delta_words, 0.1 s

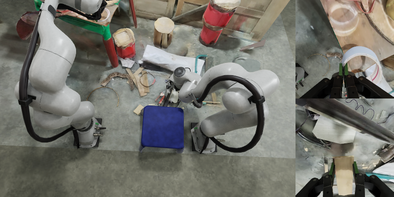R 293 1203 505, 27 96 4, -10 -1 100, 43. L -264 720 727, -24 94 23, 66 -2 75, 6. Camera 1274, 2 94 35, 100 -2 0

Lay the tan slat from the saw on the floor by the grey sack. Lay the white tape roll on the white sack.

R right 11 up 13 near 10 tipnear 1 ccw 1 tipright 1 close 40 L right 8 up 16 near 3 tipnear 2 close 6
